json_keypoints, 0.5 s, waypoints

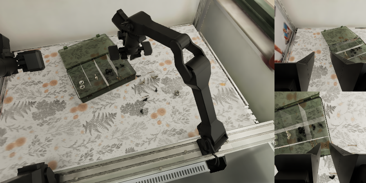R 438 -78 115, 25 12 -96, 6 -99 -11, 19. L 352 300 282, 74 -1 -67, -2 -100 -1, 35. Camera -119 7 716, 52 -12 -84, -23 -97 0
{"right": {"points": [407.8, -92.7, 230.5, 436.8, -58.8, 117.4, 439.2, -97.1, 113.1]}, "left": {"points": [263.0, 300.6, 362.0, 351.6, 271.9, 281.5, 352.8, 327.1, 282.1]}}

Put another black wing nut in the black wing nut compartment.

{"right": {"points": [317.6, -177.6, 165.6, 323.6, -158.2, 45.8, 314.2, -195.9, 45.5]}, "left": {"points": [263.2, 300.6, 362.1, 351.7, 272.0, 281.4, 352.9, 327.1, 282.1]}}
